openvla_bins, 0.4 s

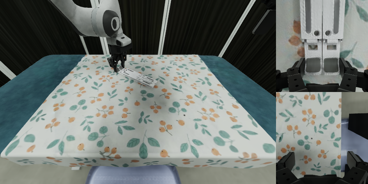R 238 -89 161, -1 72 70, -4 70 -72, 85. L -119 -155 638, 1 71 70, -59 57 -57, 54. Camera 361, 0 -71 -71

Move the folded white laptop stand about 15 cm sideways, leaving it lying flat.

128 128 128 128 128 128 255 113 118 117 128 128 128 42
